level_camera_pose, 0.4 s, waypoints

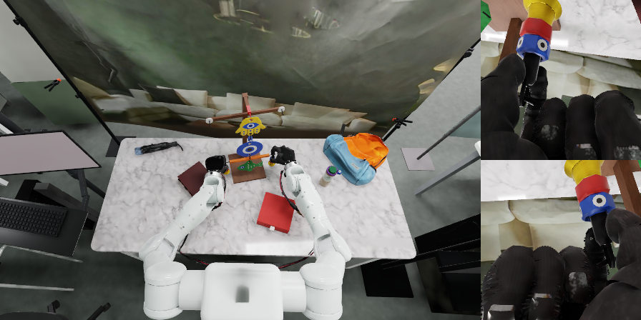R 148 1117 656, -69 70 18, -21 4 -98, 11, tips -15 -155 177, -13 -164 170, -14 -128 91, -2 -131 77, 6 -133 70. L -84 1120 612, 62 71 33, -49 2 87, 10, tips -24 155 191, -10 159 185, -29 126 96, -17 127 82, -2 122 75. Camera 1291, -1 87 49, 100 1 0
R537779414431570518479504402011t500500500i500500500m500500500r500500500l500500500 L479780403562571533451502587010t500500500i500500500m500500500r500500500l500500500

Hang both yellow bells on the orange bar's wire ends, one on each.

R537779414431570518479504402028t492507504i496492505 L479780403562571533451502587028t492491504i495509505
